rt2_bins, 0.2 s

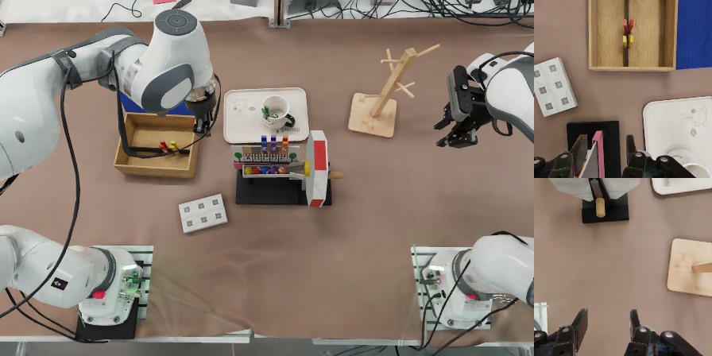R 328 -409 304, -5 22 -97, 99 -8 -7, 45. L 371 197 279, -3 4 -100, 100 -5 -3, 41. Camera -43 27 1046, 32 1 -95, 0 -100 -1

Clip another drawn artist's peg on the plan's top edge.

0 128 128 128 128 128 128 121 131 142 120 128 128 128 131
